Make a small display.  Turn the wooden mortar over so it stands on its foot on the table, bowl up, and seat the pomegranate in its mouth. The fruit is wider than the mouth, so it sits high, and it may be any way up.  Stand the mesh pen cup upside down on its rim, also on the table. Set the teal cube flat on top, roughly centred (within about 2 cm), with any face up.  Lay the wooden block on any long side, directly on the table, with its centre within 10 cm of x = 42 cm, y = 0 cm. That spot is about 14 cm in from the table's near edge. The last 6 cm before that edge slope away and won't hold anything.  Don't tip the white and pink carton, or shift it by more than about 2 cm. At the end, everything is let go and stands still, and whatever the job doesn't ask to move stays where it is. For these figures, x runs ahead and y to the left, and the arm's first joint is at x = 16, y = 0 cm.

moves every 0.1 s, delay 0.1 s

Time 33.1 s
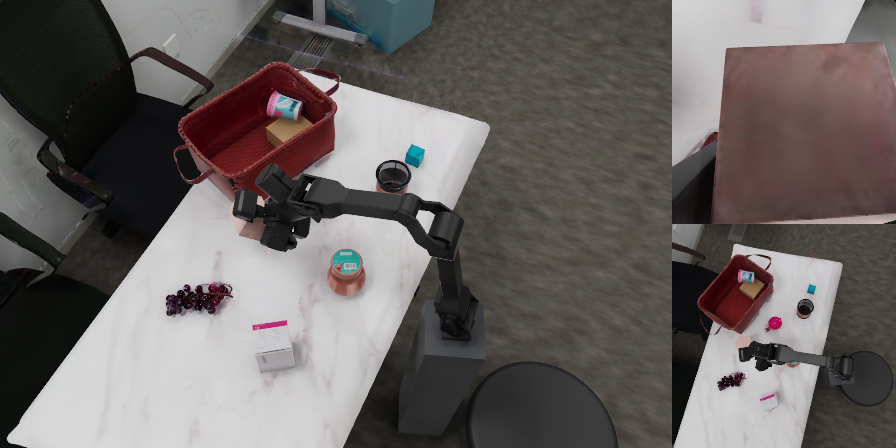C557 R443783439437573526424436493055

hold
hold
hold
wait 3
R501500497501499499490
R504501490503496498490
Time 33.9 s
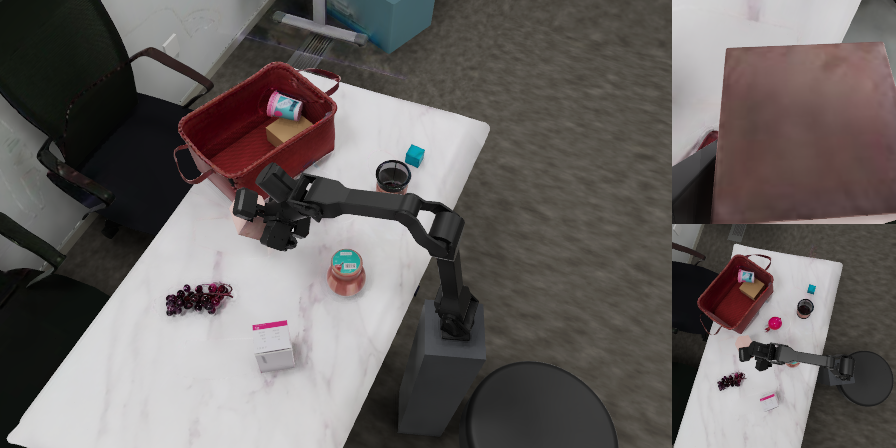C557 R443782439436572527424435493055

R509504478506492496490
R515507468508489495490
R521510461510486494490
R527513456513483493490
R533516454515481492490
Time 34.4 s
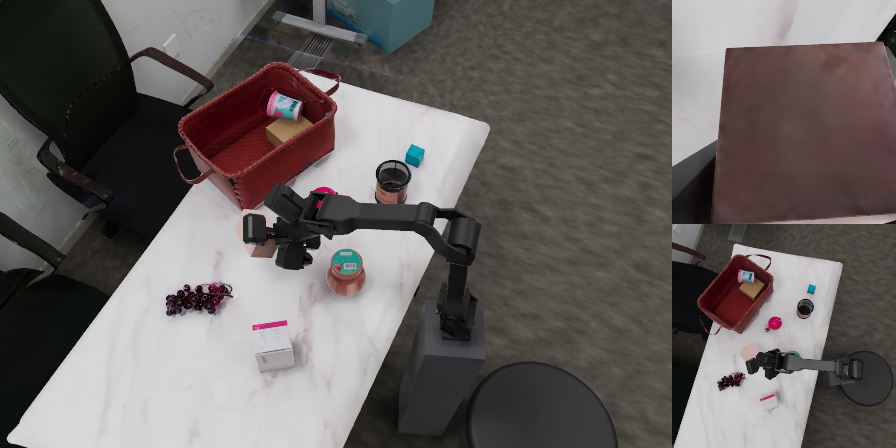C557 R451785425437574524423443471055

R537521453516479491490
R541524455517478491490
R545527459518477491490
R546530464518477492490
R545531470517478493490
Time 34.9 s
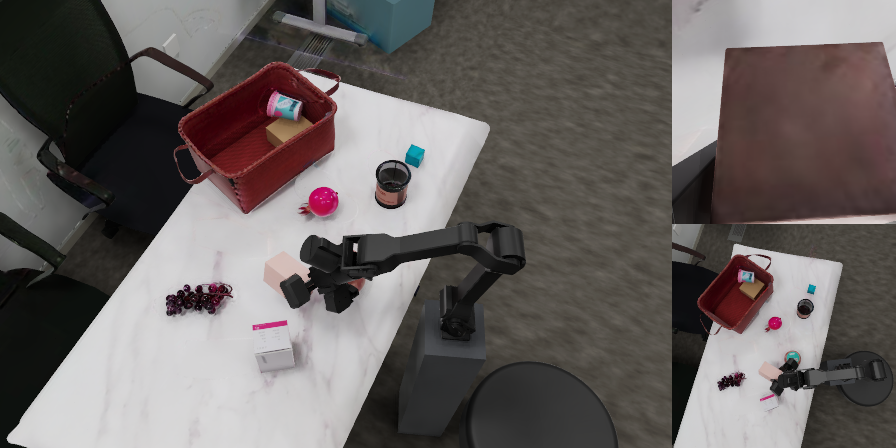C557 R471794403439577520437468429055

R543531475516480494490
R539529481515481494490
R534527486514483495490
R528523490511486496490
R521518493508490497490
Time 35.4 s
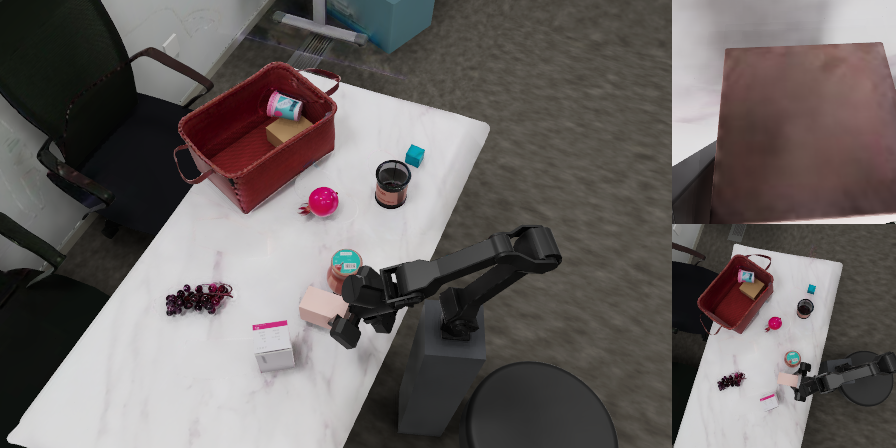C557 R490807393440578518462492408055

R512511497505494499490
R505505500502498500490
R501502500
hold
hold
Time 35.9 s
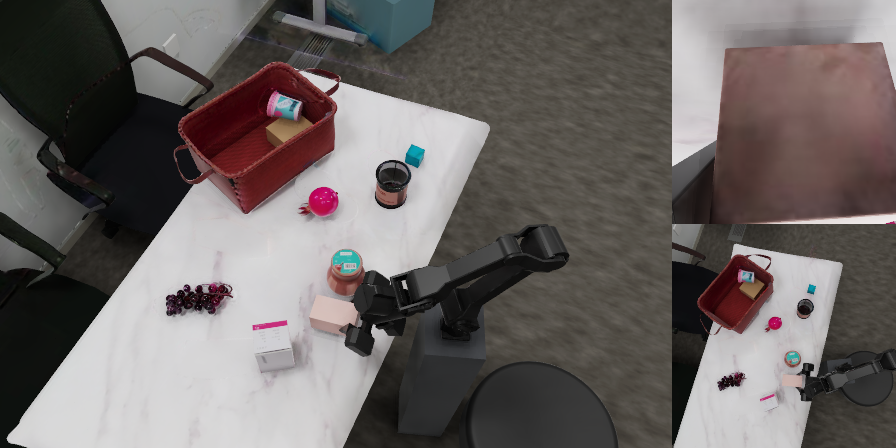C557 R495811391439577518471500404055

hold
R500502501
R500503501
R500505500
R500506500
R500504500
R501504500
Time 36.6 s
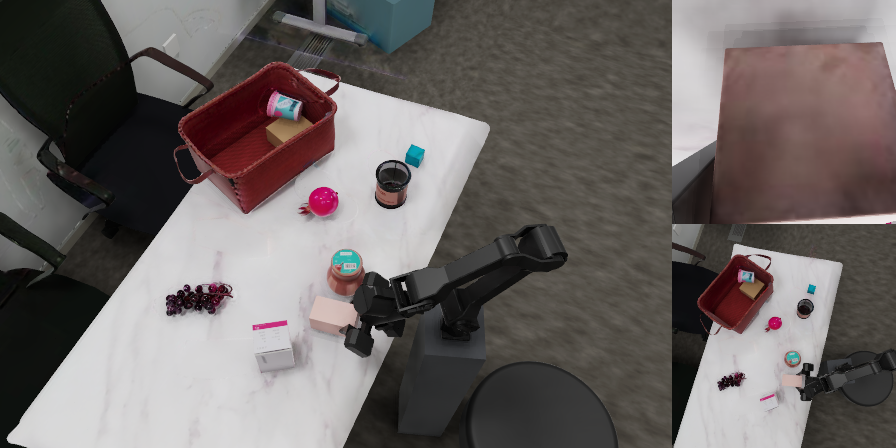C557 R495813392439577518471500404055

R501504499
R500505500
R500505500
R500504500500500500532
R501503500500500499532
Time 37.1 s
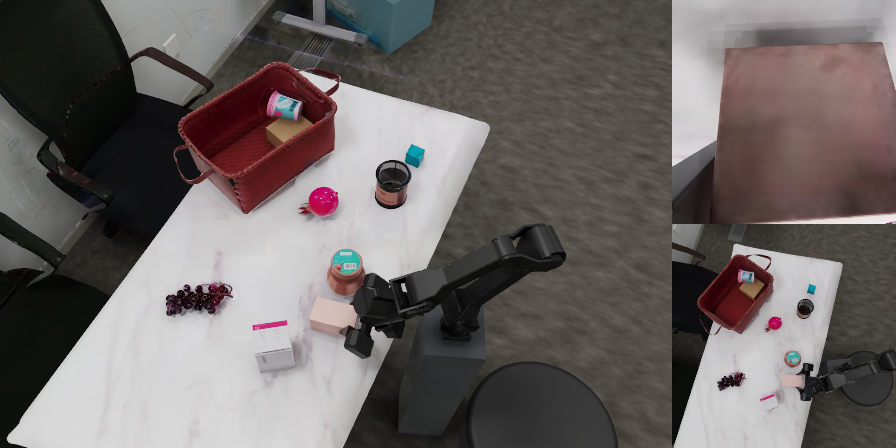C557 R495815392439577518471500404056

R501502500500500499530
R500501500500500500509
hold
R501502500
R502502500
